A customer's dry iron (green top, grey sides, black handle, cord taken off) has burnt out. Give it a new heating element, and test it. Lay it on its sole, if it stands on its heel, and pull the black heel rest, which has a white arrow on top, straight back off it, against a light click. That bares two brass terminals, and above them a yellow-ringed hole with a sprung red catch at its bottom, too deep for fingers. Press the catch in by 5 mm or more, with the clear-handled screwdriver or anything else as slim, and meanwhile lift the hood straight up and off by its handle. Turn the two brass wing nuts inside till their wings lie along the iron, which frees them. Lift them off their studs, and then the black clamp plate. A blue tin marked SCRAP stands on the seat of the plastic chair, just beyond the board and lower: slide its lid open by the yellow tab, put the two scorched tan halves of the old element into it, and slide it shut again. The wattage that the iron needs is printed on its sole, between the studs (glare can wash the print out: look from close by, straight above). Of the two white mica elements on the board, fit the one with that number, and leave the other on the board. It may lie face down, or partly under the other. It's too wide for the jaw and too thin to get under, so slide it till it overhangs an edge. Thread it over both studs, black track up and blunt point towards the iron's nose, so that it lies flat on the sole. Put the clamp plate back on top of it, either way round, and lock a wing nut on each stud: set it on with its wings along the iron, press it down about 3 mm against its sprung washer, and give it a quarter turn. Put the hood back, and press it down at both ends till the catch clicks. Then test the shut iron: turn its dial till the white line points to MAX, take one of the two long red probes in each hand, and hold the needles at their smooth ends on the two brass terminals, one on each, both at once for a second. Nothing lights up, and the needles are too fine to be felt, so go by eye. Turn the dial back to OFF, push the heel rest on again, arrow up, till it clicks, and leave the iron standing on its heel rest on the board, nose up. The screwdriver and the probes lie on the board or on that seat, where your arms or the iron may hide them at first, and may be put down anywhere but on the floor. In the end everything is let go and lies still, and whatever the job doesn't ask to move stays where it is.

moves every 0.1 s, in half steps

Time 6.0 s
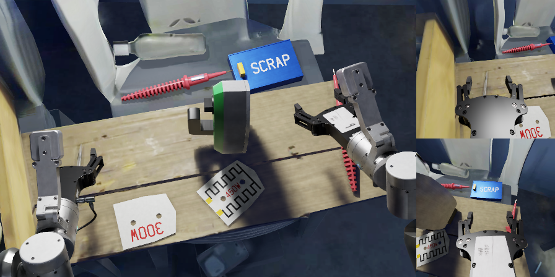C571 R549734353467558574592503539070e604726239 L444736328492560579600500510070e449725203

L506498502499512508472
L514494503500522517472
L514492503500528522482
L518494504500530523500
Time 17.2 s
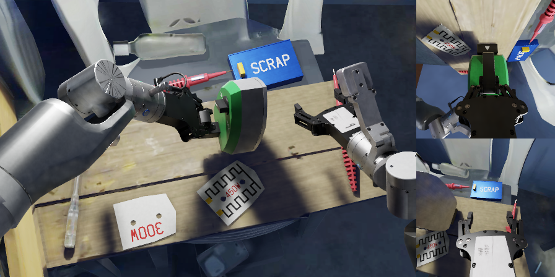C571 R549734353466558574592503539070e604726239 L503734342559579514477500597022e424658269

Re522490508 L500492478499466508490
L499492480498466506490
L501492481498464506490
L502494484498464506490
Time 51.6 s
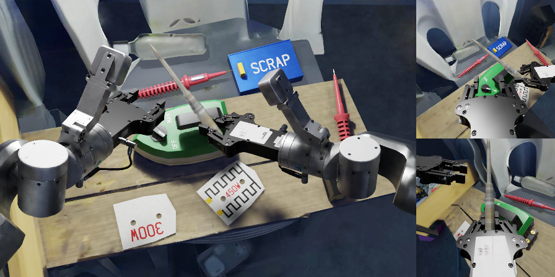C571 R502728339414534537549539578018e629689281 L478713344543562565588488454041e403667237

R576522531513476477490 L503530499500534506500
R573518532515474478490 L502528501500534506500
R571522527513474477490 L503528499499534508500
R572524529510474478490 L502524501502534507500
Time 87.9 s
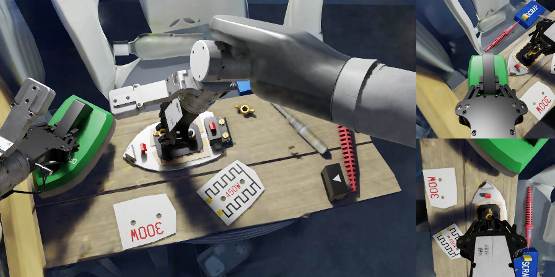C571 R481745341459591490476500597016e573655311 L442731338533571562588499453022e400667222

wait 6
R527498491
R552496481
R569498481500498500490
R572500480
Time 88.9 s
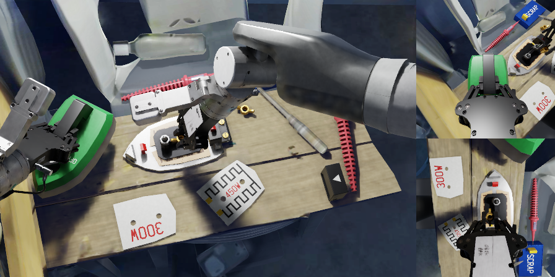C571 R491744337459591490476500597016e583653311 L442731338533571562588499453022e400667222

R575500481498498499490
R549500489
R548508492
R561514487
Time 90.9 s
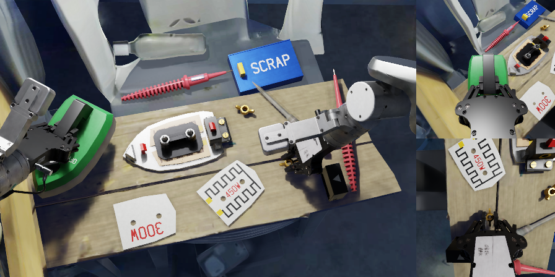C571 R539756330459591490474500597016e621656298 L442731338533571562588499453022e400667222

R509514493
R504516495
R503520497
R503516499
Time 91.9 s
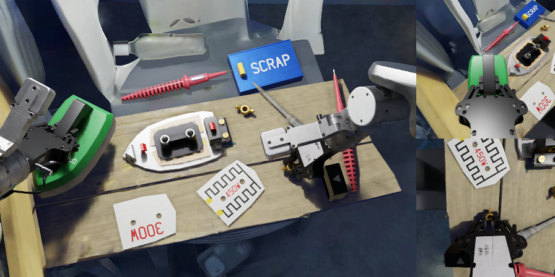C571 R540760329459591489474500597016e621657298 L442731338533571562588499453022e400667222

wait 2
R500502500500498500514
R500500500500498500513
R501500498501500498511
hold
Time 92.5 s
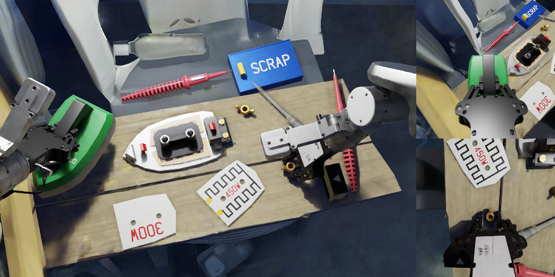C571 R540760329460591489474500596028e621657298 L442731338533571562588499453022e400667222

hold
hold
hold
R509476505
R517454506
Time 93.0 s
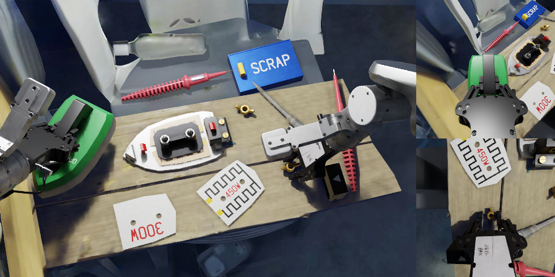C571 R541757329460591488473501596028e621656298 L442731338533571562588499453022e400667222

R487454518501502498500
R451464522501500496500
R435470520504498495500
R433476520504500495500
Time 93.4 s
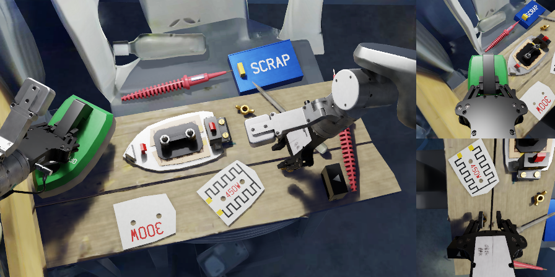C571 R533751333463592489474501597028e616653301 L442731338533571562588499453022e400667222

R429480518502500494500
R426482519502498494500
R426482519502498494500e438510528
R429482518502500494500e440510524
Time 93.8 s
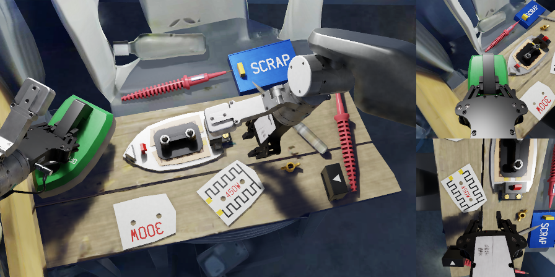C571 R519747337467594491474500596028e604653307 L442731338533571562588499453022e400667222

R426482515501500496500
R426480515502500494500
R427480517
R426478519502500494500
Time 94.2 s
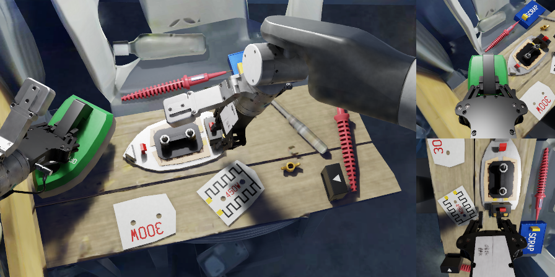C571 R505744340471595492474501597028e590653311 L442731338533571562588499453022e400667222

R433482520502500494500
R439488515501498496500
R453494512501500496500
R460496509
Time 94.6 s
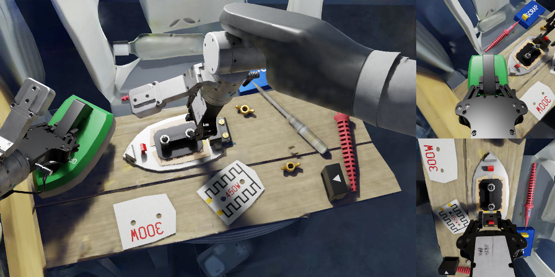C571 R494741343474596493473500596028e577652311 L442731338533571562588499453022e400667222

R470498506
R482506502
R490514498
R493516497
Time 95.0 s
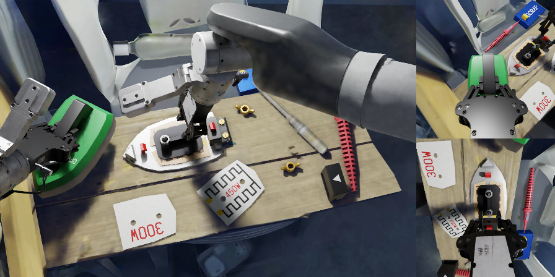C571 R491743343474596493474500596028e573654311 L442731338533571562588499453022e400667222

R492516499
R494516500501500498500
R494516498
R496514499e500520500
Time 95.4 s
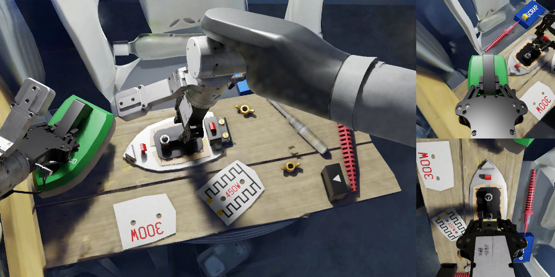C571 R490745343475597493473500596028e572655311 L442731338533571562588499453022e400667222

R498508499e504518501
R497502497
hold
hold
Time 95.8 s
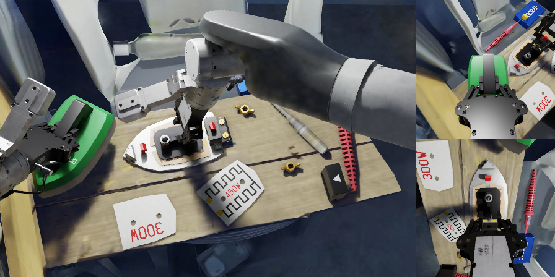C571 R489746343475597493473500596028e572658311 L442731338533571562588499453022e400667222

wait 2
R496516499
R493528495
R490532492
R490526492
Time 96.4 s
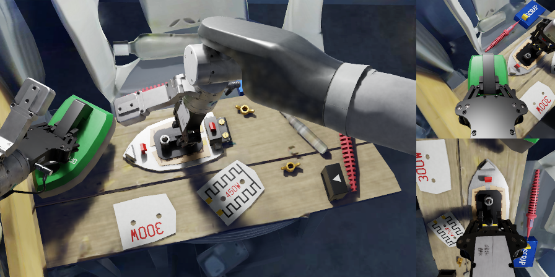C571 R488750342475597493474500597028e570660311 L442731338533571562588499453022e400667222

R493516495
R494512498
R496514500
R494516498
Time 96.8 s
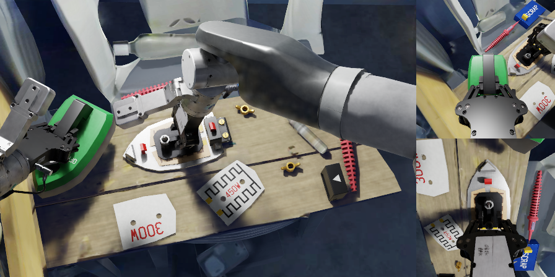C571 R488753342475597493474500597028e569662311 L442731338533571562588499453022e400667222

R495516496
R495516496
R496512499
R496506499
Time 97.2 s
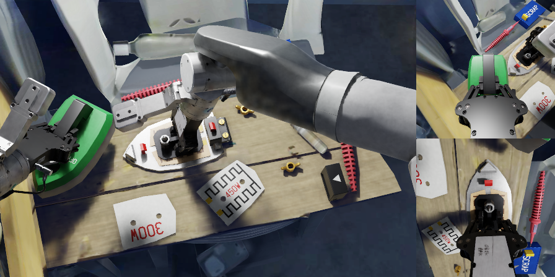C571 R487755342475597493474501597028e568663311 L442731338533571562588499453022e400667222

Re503510499
Re503510499
R497500497
hold
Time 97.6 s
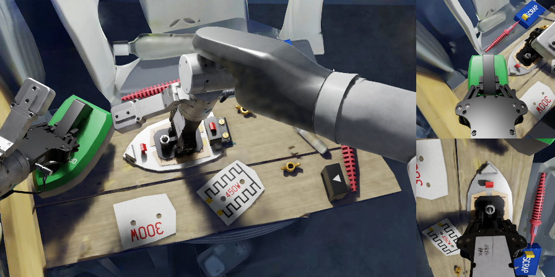C571 R486756342475596492474501596028e568664310 L442731338533571562588499453022e400667222

hold
hold
hold
hold
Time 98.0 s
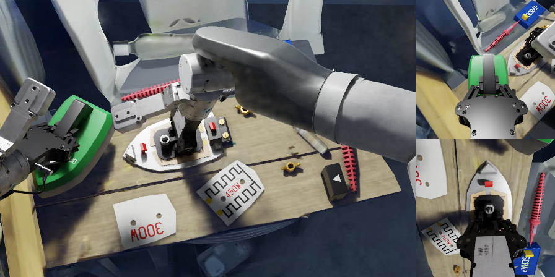C571 R487756342475597493473500596028e568664310 L442731338533571562588499453022e400667222

hold
hold
R501500498500498500472
R501500498500498500472
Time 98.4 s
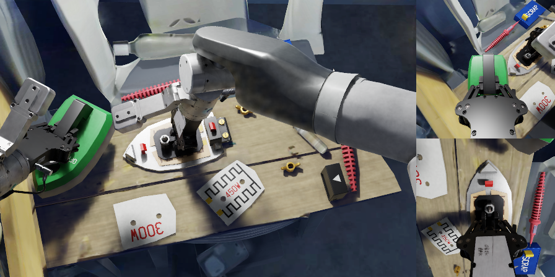C571 R487756342475597493473500596012e568665310 L442731338533571562588499453022e400667222

R500500500500498500484
R500500500500500500494
R500500500500500500493
R498500499500500500493
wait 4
R500488500
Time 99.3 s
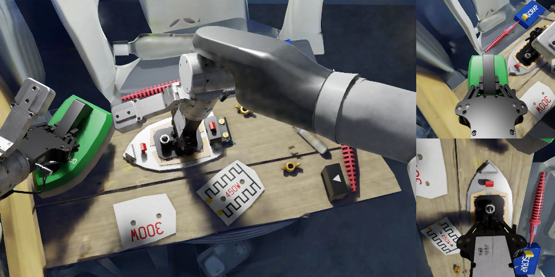C571 R487755342475597493473500596008e568664311 L442731338533571562588499453022e400667222

R500478500
R500458500
R499446502
R499444504
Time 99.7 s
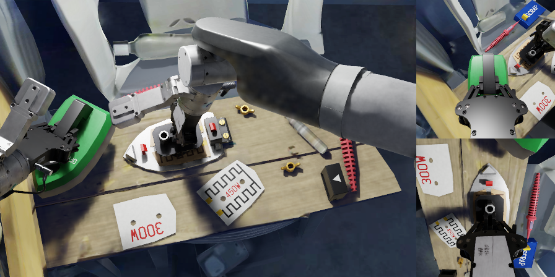C571 R487748342475597492473501596008e570660311 L442731338533571562588499453022e400667222

R500448504
R501470503
R499488502
hold
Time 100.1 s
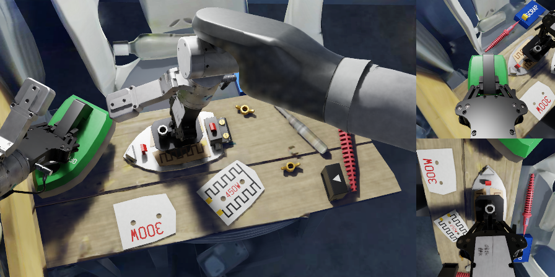C571 R487743342475597493473500596008e572657311 L442731338533571562588499453022e400667222

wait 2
R527494502
R554488505502502501493
R570488507504508501493
R573490500502510501493
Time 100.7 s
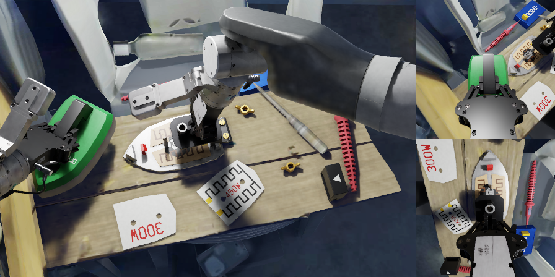C571 R497742342475597494476499597008e581656311 L442731338533571562588499453022e400667222

R575492494502510501493
R546494498502506501493
R545500494499510502493
R559504492499518502493
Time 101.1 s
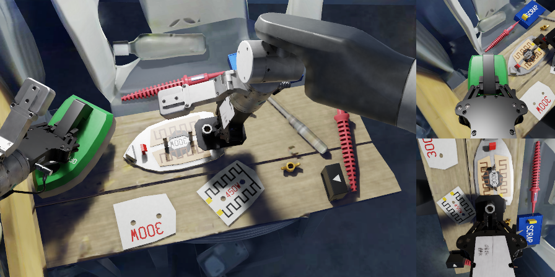C571 R508741341474596497484499599008e593655310 L442731338533571562588499453022e400667222

R576510492500524500493
R546508492500514500493
R538520495497508501493
R547534501497508501493
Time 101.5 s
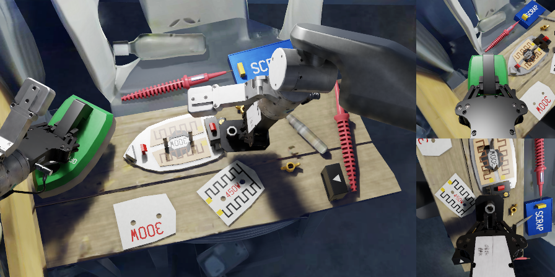C571 R519744341473596500494499600008e604657307 L442731338533571562588499453022e400667222

R555540501496510499493
R541532498498508499493
R525530501e518520492
R517532500
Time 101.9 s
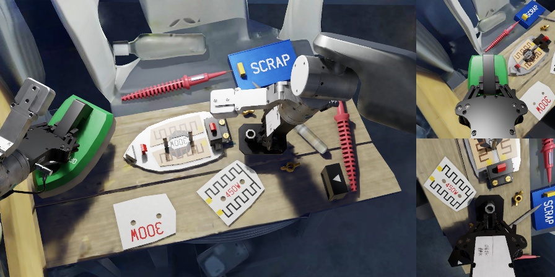C571 R526750341473596500499500600008e609660305 L442731338533571562588499453022e400667222

R513530499
R512522502498502499493
R512520502
R509518504
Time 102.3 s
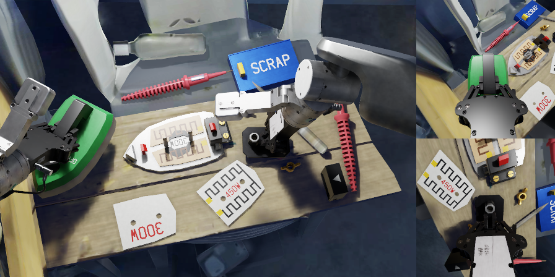C571 R528754341473596499499501600008e610663305 L442731338533571562588499453022e400667222

R506518500
R504516501
R502518501
R502514501
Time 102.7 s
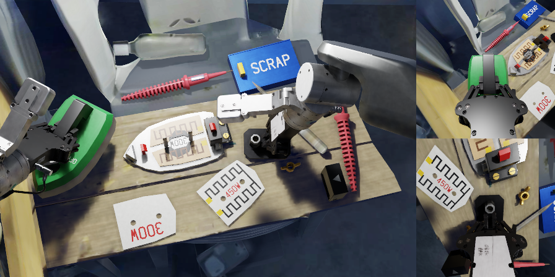C571 R529757341473596499500501600008e610664305 L442731338533571562588499453022e400667222

R500508500
hold
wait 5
R500502500500500500523
R500502500500500500523
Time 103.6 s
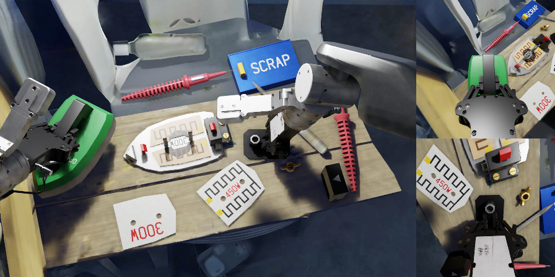C571 R529758341473596499499501600019e609664305 L442731338533571562588499453022e400667222

R501500498500500500519
hold
hold
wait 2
R506478502
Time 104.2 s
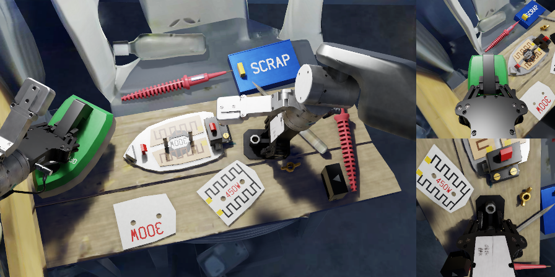C571 R529758341474596499499501600030e610664304 L442731338533571562588499453022e400667222

R512456502
R507450520504516506500
R501458532508530512500
R497470535508534512500
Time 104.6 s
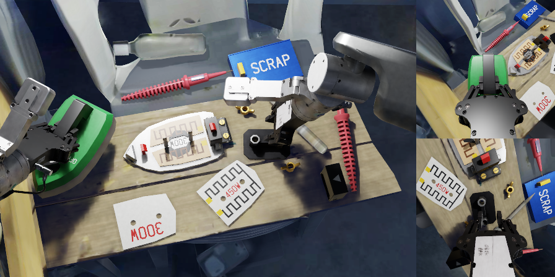C571 R530749346469595507513497599030e614663302 L442731338533571562588499453022e400667222

R495480530507532511500
R494484532506532513500
R496488533506534513500
R496494533507534511500
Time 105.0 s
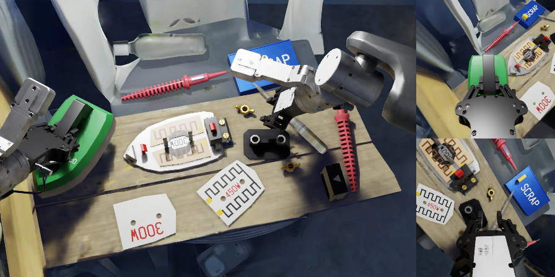C571 R529746353465591520538494592030e618669300 L442731338533571562588499453022e400667222

R492498531507532511500
R492504531505534510500
R492508533505534510500e494520500
R487512534505532510500e489518502
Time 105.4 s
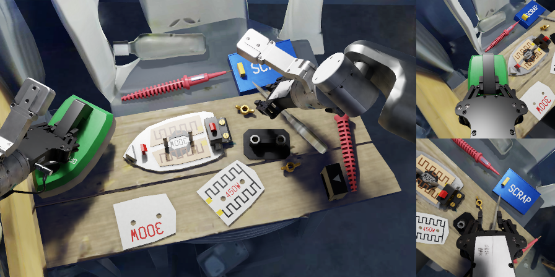C571 R528746361465587533560493580030e617675298 L442731338533571562588499453022e400667222

R490512537505534508500
R486514537505534510500
R484516537505534510500
R483518539505534510500
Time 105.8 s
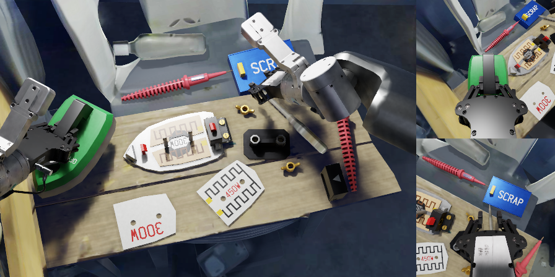C571 R526748369469583546578495562030e613681299 L442731338533571562588499453022e400667222

R481520540505534510500
R481520540507534509500
R479520539507534509500
R484514520502518507500
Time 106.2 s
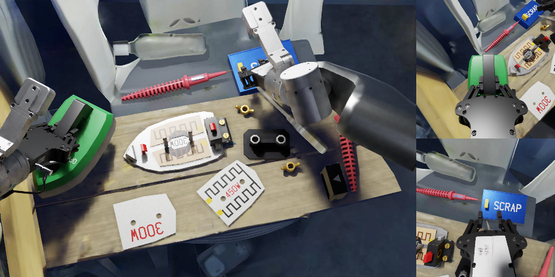C571 R522752377476579556591497542030e605687300 L442731338533571562588499453022e400667222

R485514518502516505500
R490512526504522506500
R484516520502520505500
R491510512501512503500
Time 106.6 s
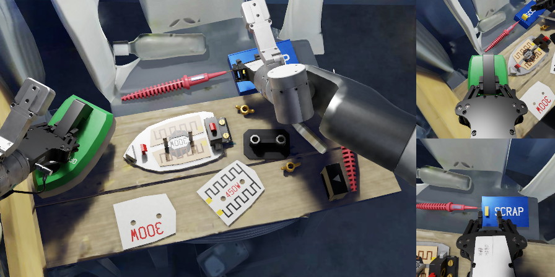C571 R521754382481577561595499530030e600691300 L442731338533571562588499453022e400667222

R493512506
R497514503
R497516503
R497518501
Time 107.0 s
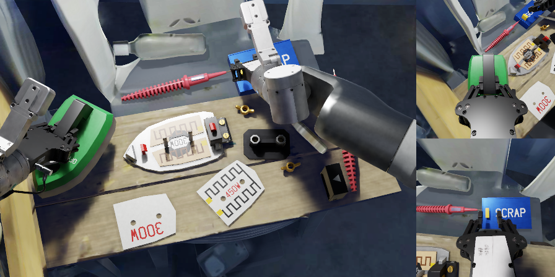C571 R520756383482577561596499529030e598692300 L442731338533571562588499453022e400667222

R497518501499502502500
R497518501
R497512501
R497506501
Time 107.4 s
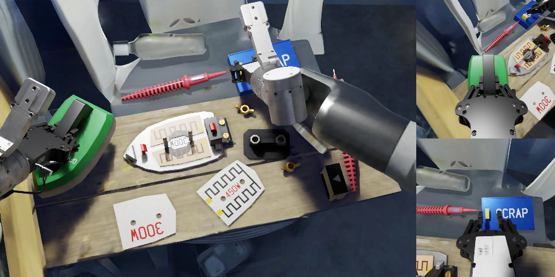C571 R520759383482577561596500528030e597692300 L442731338533571562588499453022e400667222

hold
hold
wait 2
R496522505
R493542512
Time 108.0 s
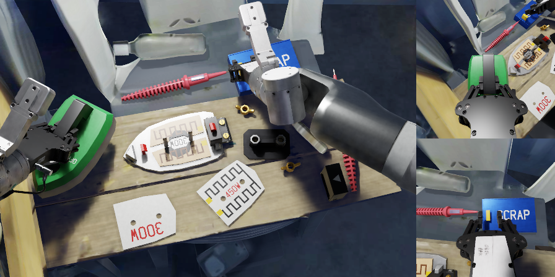C571 R519761384481576562596501528030e596693300 L442731338533571562588499453022e400667222

R500548511
R505540508
R520522510
R529510507
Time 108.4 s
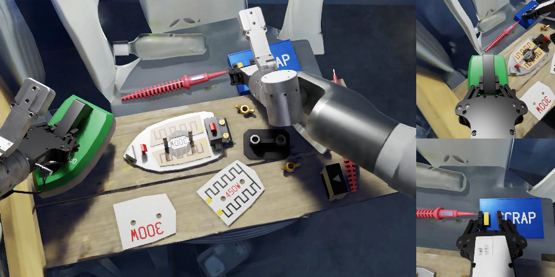C571 R521767386481577561596501529030e594694300 L442731338533571562588499453022e400667222

R550502515
R564502518
R575502522
R575500522
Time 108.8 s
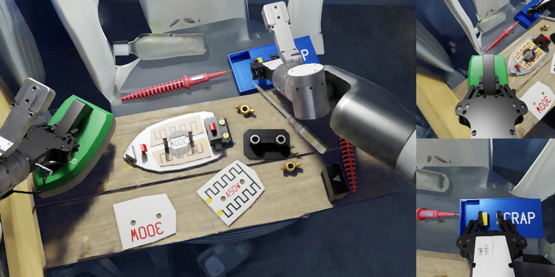C571 R532768389481577561596501529030e601693299 L442731338533571562588499453022e400667222

R550498515e526502488
R543498512e521502489
R539500510
R547500511
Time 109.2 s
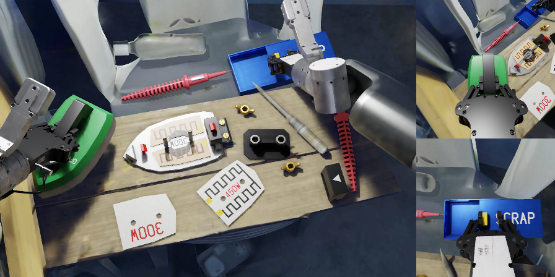C571 R540768392481577561596501529030e605692297 L442731338533571562588499453022e400667222

R535500509
R529500509
R525500507
R527500508
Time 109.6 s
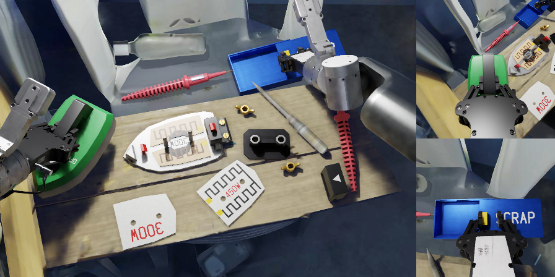C571 R545768393481577561596501529030e607691297 L442731338533571562588499453022e400667222

R523500507
R521500506
R521498506
R521498506
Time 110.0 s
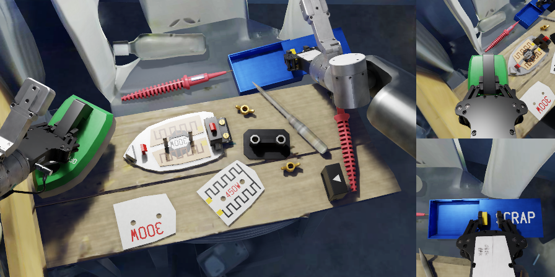C571 R548768394481577561596501529030e609691296 L442731338533571562588499453022e400667222

R519500507
R513500505
R507498503
R506498502
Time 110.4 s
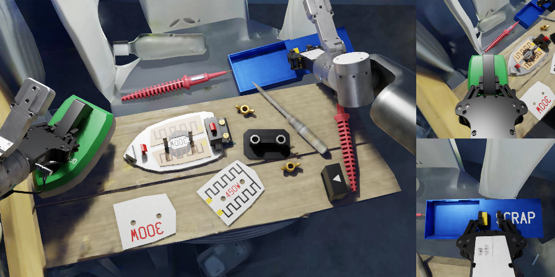C571 R549768394481577561596501528030e609691296 L442731338533571562588499453022e400667222

R504498501
R504498501
R504498501
hold
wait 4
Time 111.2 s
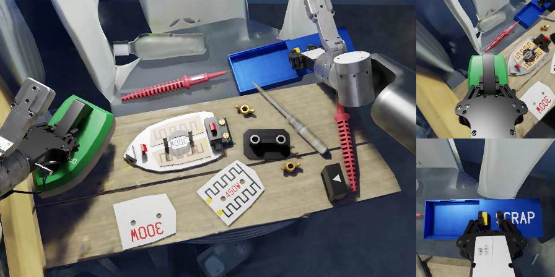C571 R550768395482577561596500528030e610690296 L442731338533571562588499453022e400667222

R493480497500496500512
R485460494501494498512
R465454478498482493508
R450460462495468490500
